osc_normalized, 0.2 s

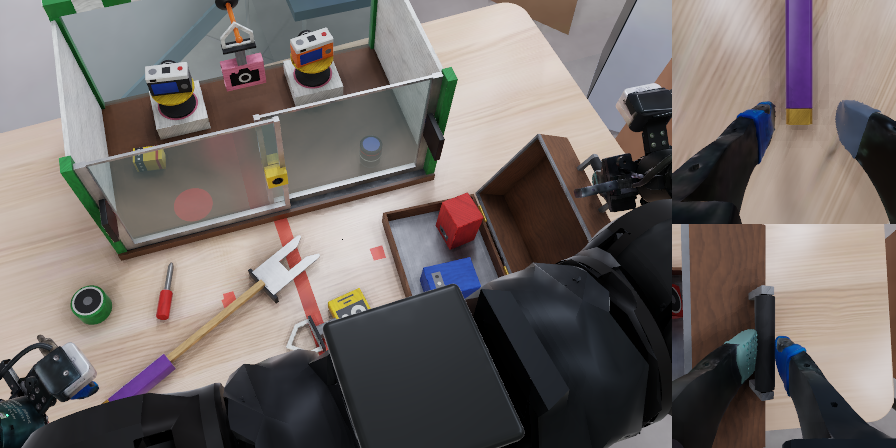R 223 -380 155, 53 -5 -84, -11 -99 -1, 12. L 195 271 49, 23 -54 -81, -92 -40 1, 37. Camera -51 66 787, 45 -16 -88, -34 -94 0

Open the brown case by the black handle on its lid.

[0.008, 0.004, 0.004, 0.005, -0.006, -0.005, 0.43, 0.000, 0.000, 0.000, 0.000, 0.000, 0.000, 0.17]
